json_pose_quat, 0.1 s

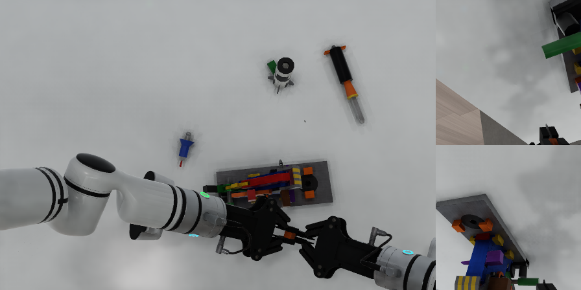R 225 -65 86, 37 71 -60, -93 33 -17, 3. L 227 -48 105, -17 -78 -60, 93 -33 17, 10. Camera 168 60 929, 24 -1 -97, -6 -100 0
{"right": {"position": [0.225, -0.065, 0.086], "rotation": [0.406, -0.546, 0.708, 0.192], "gripper": 0.003}, "left": {"position": [0.227, -0.048, 0.105], "rotation": [0.319, 0.752, 0.482, -0.316], "gripper": 0.010}}

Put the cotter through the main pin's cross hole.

{"right": {"position": [0.225, -0.066, 0.086], "gripper": 0.016}, "left": {"rotation": [0.319, 0.752, 0.481, -0.316], "gripper": 0.000}}
